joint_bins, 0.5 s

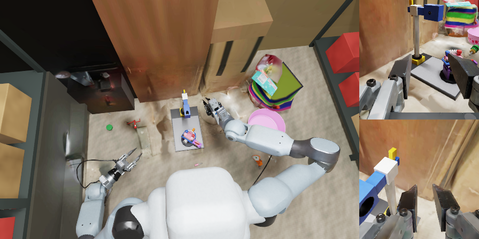R joints -5 29 -61 113 70 -9 32, 556 -143 367, 81 31 -50, 44 -89 16, 19. L joints 102 -47 -36 -88 -40 -34 51, 315 263 286, 66 -74 -11, -74 -67 0, 43. Camera 51 38 1493, 34 -2 -94, -11 -99 -1

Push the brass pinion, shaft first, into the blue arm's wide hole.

139 105 119 114 108 117 64 47 128 128 128 128 128 128 128 107
